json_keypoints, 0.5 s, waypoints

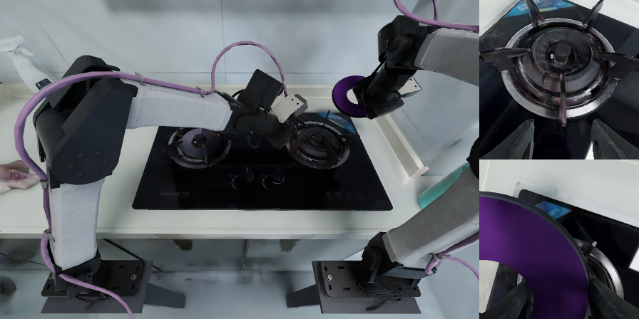R 401 -373 164, 40 -24 -88, -88 -35 -31, 43. L 355 -158 115, 34 -71 -62, -88 -48 7, 40. Camera -63 -15 544, 60 0 -80, 0 -100 0
{"right": {"points": [352.3, -345.1, 269.7, 428.7, -362.5, 173.5, 373.1, -384.4, 153.9]}, "left": {"points": [313.9, -73.3, 189.7, 328.0, -172.7, 117.4, 381.0, -143.8, 113.3]}}

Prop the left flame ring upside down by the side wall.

{"right": {"points": [421.0, -379.1, 243.4, 458.3, -456.2, 158.7, 438.8, -459.3, 155.3]}, "left": {"points": [311.3, -72.2, 171.1, 327.5, -165.2, 91.2, 379.8, -136.6, 90.7]}}
